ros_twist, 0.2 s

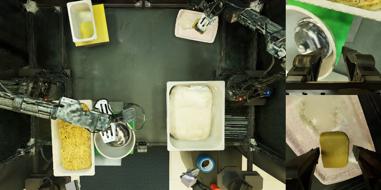R 333 -300 40, 5 9 -99, 81 -58 -1, 62. L -140 134 215, -21 -3 -98, 95 25 -21, 37. Camera 0 -1 871, -5 0 -100, 0 -100 0

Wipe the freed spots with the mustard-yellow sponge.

right_twist: {linear: {x: -0.003, y: 0.000, z: -0.036}, angular: {x: 0.00, y: 0.00, z: 0.00}}
right_gripper: {position: 0.062}
left_twist: {linear: {x: 0.023, y: 0.009, z: 0.129}, angular: {x: 0.00, y: 0.00, z: 0.00}}
left_gripper: {position: 0.038}
